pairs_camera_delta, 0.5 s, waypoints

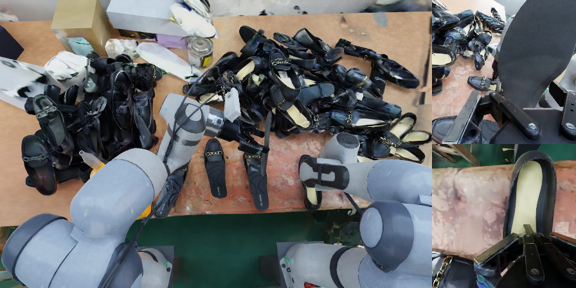R 414 158 1106, 0 50 87, -100 4 -2, 0. L 162 -4 840, 91 32 27, 1 63 -78, 78. Camera 1123, 1 -38 -92

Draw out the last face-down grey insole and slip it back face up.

R: position x=-4 y=-22 z=+0 rotation rx=+0.3 ry=+0.0 rz=+1.3 grip=-1 | L: position x=+0 y=+0 z=+0 rotation rx=+0.6 ry=+0.2 rz=+0.7 grip=-40
